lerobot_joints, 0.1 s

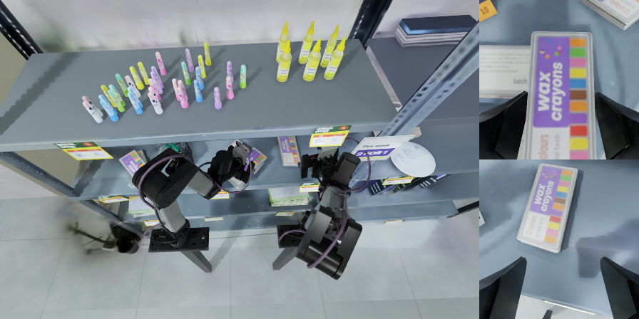R joints -31 54 13 10 -42 -22, 268 -273 90, 89 24 -38, 25 -97 -1, 86. L joints -40 95 21 52 5 2, 286 -22 48, 66 -65 -37, -70 -71 0, 74. Camera -199 15 880, 52 -1 -85, -3 -100 -1
{"right_j1.pos": -31.5, "right_j2.pos": 54.0, "right_j3.pos": 12.6, "right_j4.pos": 10.2, "right_j5.pos": -41.9, "right_j6.pos": -21.6, "right_grip.pos": 99, "left_j1.pos": -39.6, "left_j2.pos": 95.5, "left_j3.pos": 21.1, "left_j4.pos": 52.3, "left_j5.pos": 5.0, "left_j6.pos": 1.9, "left_grip.pos": 85}

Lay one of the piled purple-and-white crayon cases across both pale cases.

{"right_j1.pos": -31.5, "right_j2.pos": 54.0, "right_j3.pos": 12.6, "right_j4.pos": 10.2, "right_j5.pos": -41.9, "right_j6.pos": -21.6, "right_grip.pos": 100, "left_j1.pos": -39.7, "left_j2.pos": 95.6, "left_j3.pos": 19.9, "left_j4.pos": 52.8, "left_j5.pos": 4.8, "left_j6.pos": 1.9, "left_grip.pos": 69}
